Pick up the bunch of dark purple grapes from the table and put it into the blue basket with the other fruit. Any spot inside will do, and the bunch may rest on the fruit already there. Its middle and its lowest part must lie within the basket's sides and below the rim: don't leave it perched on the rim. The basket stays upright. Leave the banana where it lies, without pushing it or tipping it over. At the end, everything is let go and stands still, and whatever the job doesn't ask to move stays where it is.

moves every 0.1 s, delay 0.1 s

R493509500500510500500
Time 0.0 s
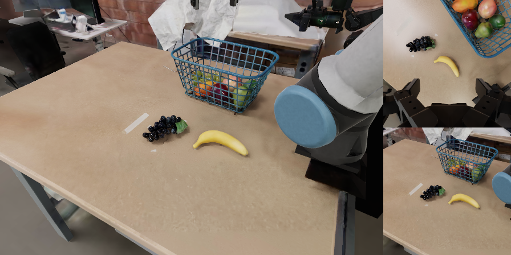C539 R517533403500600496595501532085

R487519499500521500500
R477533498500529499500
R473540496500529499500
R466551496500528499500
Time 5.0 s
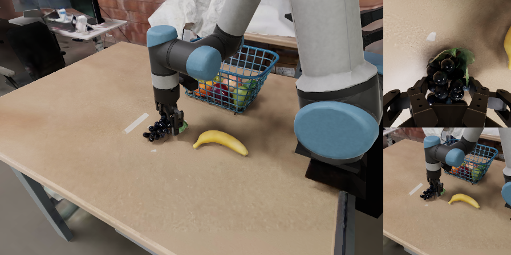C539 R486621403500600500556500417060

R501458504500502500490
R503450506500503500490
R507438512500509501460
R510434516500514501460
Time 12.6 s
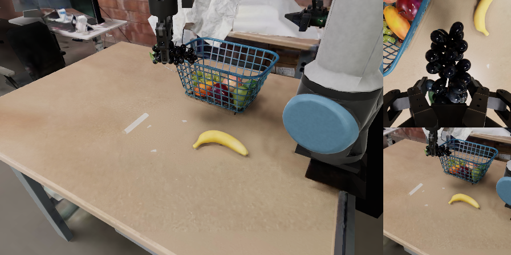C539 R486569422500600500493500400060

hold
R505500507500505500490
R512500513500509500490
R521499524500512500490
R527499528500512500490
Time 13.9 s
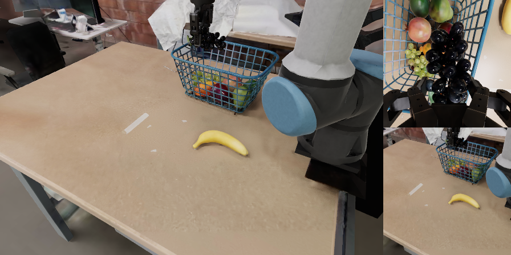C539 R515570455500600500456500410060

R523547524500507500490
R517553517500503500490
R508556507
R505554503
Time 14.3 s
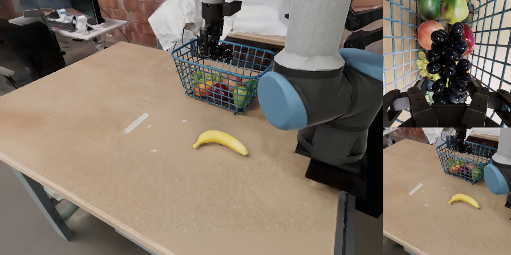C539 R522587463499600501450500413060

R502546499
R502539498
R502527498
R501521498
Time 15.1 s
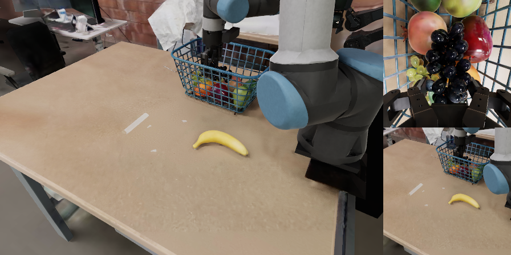C539 R522603463499600501450500413060

R501502498
R501502498
R501501498
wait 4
R500500500500500500525
R500499500500500500525
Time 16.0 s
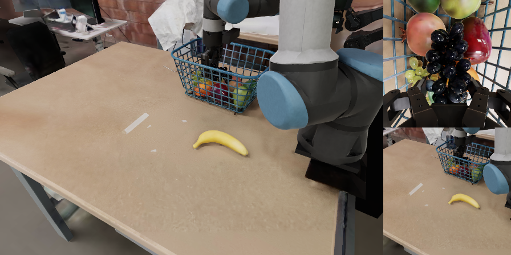C539 R522603463499600500450500413060

R500492500500500500525
R500484500500500500519
R500470501500500500508
R500460502
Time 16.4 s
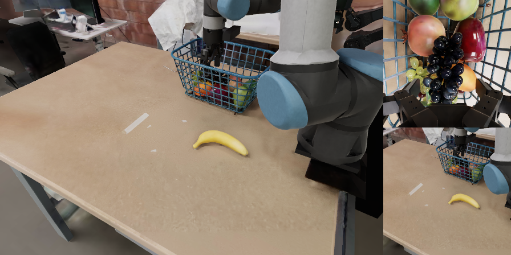C539 R522599462500600500450499413085

R499446503
R499438502
R499437503
R499442502
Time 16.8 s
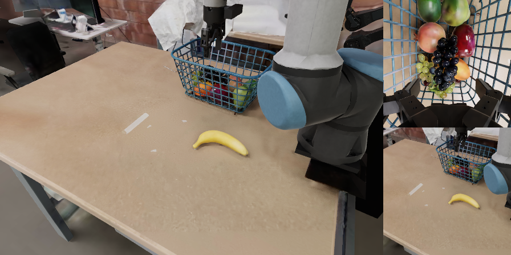C539 R522579462500600499450499413085

R499454502
R499463502
R499480502
R499490502
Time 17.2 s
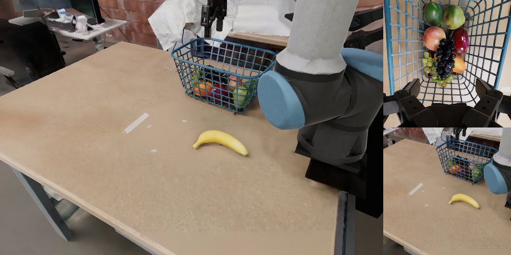C539 R522566463500600499450499413085

R499497501
R499498501
R499498501
hold
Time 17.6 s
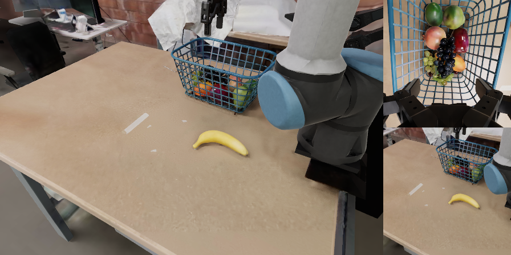C539 R522566463500600500450500413085

hold
hold
hold
hold
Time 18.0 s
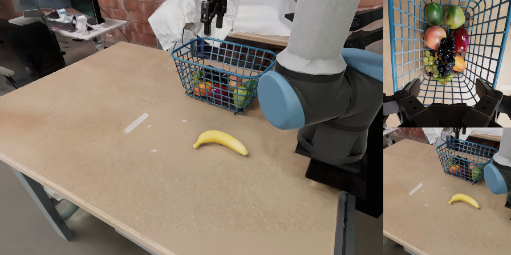C539 R522565463500600500450500413085

hold
hold
hold
hold
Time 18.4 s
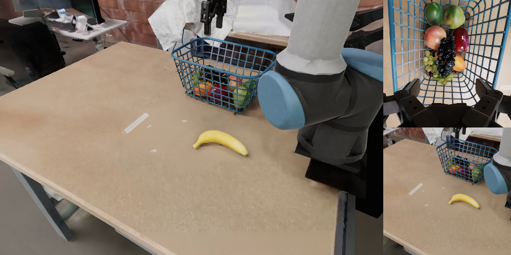C539 R522565463500600500450500413085

hold
hold
hold
hold
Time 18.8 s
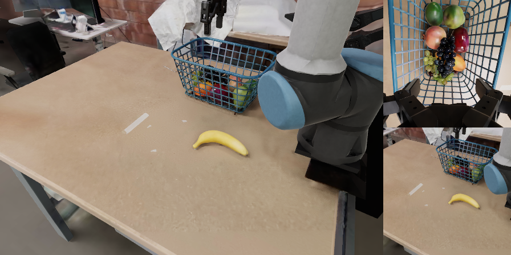C539 R522565463500600500450500413085

done
